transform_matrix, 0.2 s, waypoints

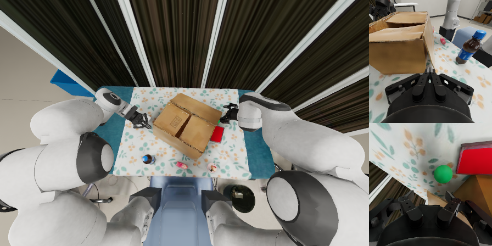R 628 -259 110, 45 52 -72, -86 46 -20, 85. L 498 241 106, -37 -70 -61, -89 47 0, 1. Camera 249 -12 842, 36 1 -93, 5 -100 1
right matrix: -0.228 -0.863 0.451 0.628 -0.716 0.463 0.523 -0.259 -0.660 -0.204 -0.723 0.110; gripper: 0.085
left matrix: -0.285 -0.885 -0.368 0.498 -0.540 0.465 -0.702 0.241 0.792 -0.002 -0.610 0.106; gripper: 0.001

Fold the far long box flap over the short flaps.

right matrix: -0.229 -0.863 0.451 0.628 -0.716 0.463 0.522 -0.259 -0.659 -0.204 -0.724 0.110
left matrix: -0.291 -0.885 -0.362 0.498 -0.540 0.465 -0.702 0.237 0.790 -0.009 -0.613 0.095; gripper: 0.000
